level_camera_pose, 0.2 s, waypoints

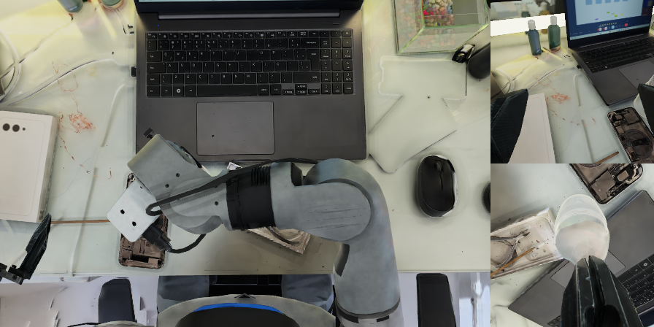R -75 726 45, 1 100 0, -71 1 71, 0. L -276 673 5, 37 28 89, 93 -4 -37, 82. Camera 862, 1 100 9, 100 -1 0
R481681261501600500429501571000 L431668251537528589593496463082

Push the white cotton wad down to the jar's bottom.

R481689261502600500430501571000
